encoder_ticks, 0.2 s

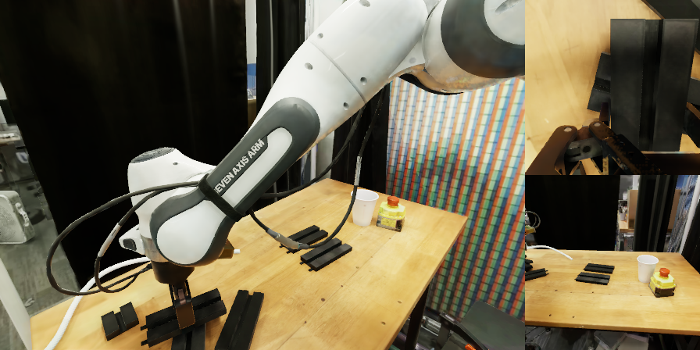R joints 22 34 19 -103 -15 134 -33, 510 414 49, 1 -1 -100, -99 14 -1, 64. Camera 85 488 494, 78 -51 -35, -56 -83 -4
2302,2439,2260,880,1874,3578,1669,64

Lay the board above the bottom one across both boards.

2237,2320,2268,789,1936,3560,1662,24
